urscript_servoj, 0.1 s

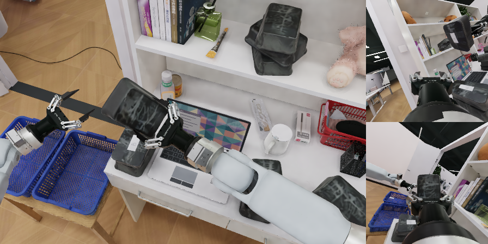R joints 2 56 -56 106 42 -3 3, 504 179 371, 41 91 -6, 82 -33 47, 97. L joints 76 -42 -44 -77 -35 -27 44, 570 416 267, 84 -54 9, -47 -79 -41, 82. Camera 87 -55 1003, 55 16 -82, 27 -96 0
servoj([0.0401, 0.9719, -0.9853, 1.8450, 0.7369, -0.0489, 0.0522]) # right
rq_move(12) # right
servoj([1.3338, -0.7285, -0.7645, -1.3441, -0.6109, -0.4794, 0.7683]) # left
rq_move(49) # left

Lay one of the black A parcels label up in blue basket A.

servoj([0.0253, 0.9919, -0.9859, 1.8300, 0.7300, -0.0271, 0.0699]) # right
rq_move(115) # right
servoj([1.3159, -0.7366, -0.7527, -1.3304, -0.6217, -0.4886, 0.7788]) # left
rq_move(50) # left
